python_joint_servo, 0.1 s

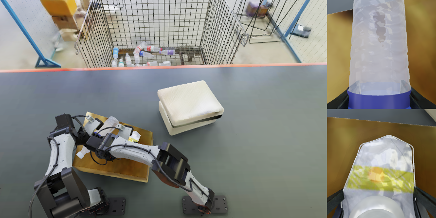R joints 67 123 104 -68 36 81, 257 124 106, 56 -19 -81, -27 -96 4, 79. L joints 24 78 54 -49 30 54, 287 269 120, 44 -35 -83, -57 -82 5, 48. Camera -105 -38 930, 57 -1 -82, -2 -100 0
right.servo_j([1.168, 2.146, 1.822, -1.191, 0.622, 1.407])
right.gripper.move(0.079)
left.servo_j([0.423, 1.359, 0.946, -0.861, 0.520, 0.937])
left.gripper.move(0.048)

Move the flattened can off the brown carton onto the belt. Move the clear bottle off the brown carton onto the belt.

right.servo_j([1.162, 2.146, 1.983, -1.331, 0.600, 1.399])
right.gripper.move(0.038)
left.servo_j([0.420, 1.345, 1.104, -1.000, 0.507, 0.938])
left.gripper.move(0.004)
